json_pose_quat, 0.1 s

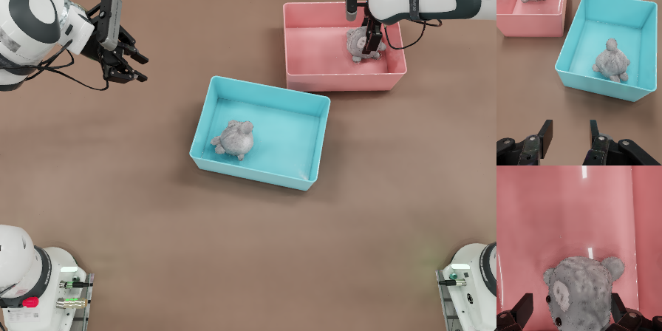R 648 -306 63, -3 3 -100, 100 -8 -4, 86. L 451 282 222, 0 -57 -82, -100 -1 0, 43. Camera -91 27 1040, 34 1 -94, -1 -100 -1
{"right": {"position": [0.648, -0.306, 0.063], "rotation": [0.021, -0.735, -0.678, 0.004], "gripper": 0.086}, "left": {"position": [0.451, 0.282, 0.222], "rotation": [0.210, 0.679, -0.671, 0.211], "gripper": 0.043}}

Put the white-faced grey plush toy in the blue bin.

{"right": {"position": [0.657, -0.305, 0.044], "rotation": [0.000, -0.735, -0.678, 0.000]}, "left": {"position": [0.450, 0.282, 0.222]}}
